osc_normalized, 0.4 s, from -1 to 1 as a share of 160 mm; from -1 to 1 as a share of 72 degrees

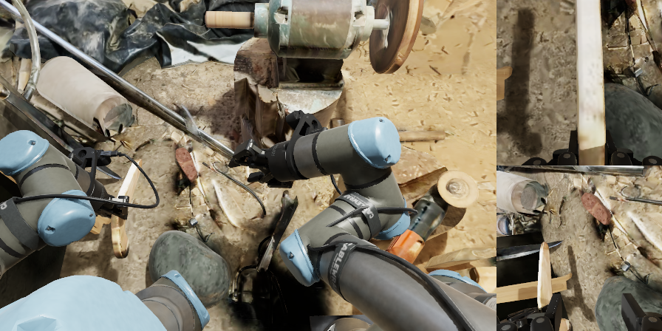R 374 -13 348, 22 64 -73, -30 -67 -68, 56. L 317 296 225, -2 -15 -99, 0 -99 15, 23. Camera 94 -13 947, 44 -2 -90, -3 -100 1

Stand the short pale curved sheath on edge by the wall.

[0.002, 0.001, -0.001, 0.000, 0.000, 0.000, -0.28, -0.040, 0.307, -0.465, 0.085, -0.002, 0.001, 1.00]
